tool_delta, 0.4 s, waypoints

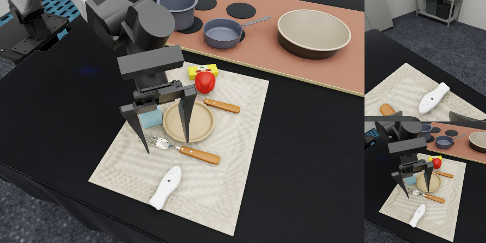R -37 391 229, 27 45 -85, -95 0 -30, 74. Camera 468, -1 82 58, 100 2 0

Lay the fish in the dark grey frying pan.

R492510512499499500499
